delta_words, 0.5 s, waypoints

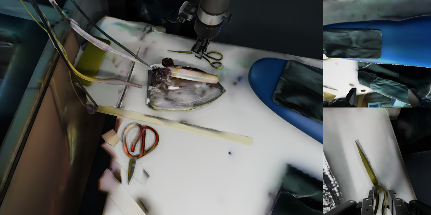R 154 846 587, 0 100 0, 50 0 86, 28. L 609 426 333, -22 88 -42, 89 0 -46, 88. Camera 862, 3 91 41, 100 -3 0

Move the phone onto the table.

R away 1 tipaway 0 open 60
